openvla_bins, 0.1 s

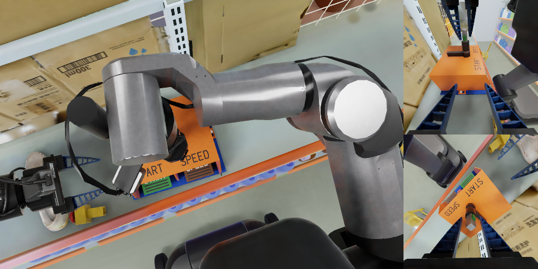R -82 16 661, 0 19 98, -90 -43 8, 42. L -230 91 715, 90 -21 39, 30 94 -18, 61. Camera 846, 0 -19 -98

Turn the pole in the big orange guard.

128 128 130 128 128 128 105 128 128 128 128 128 128 156
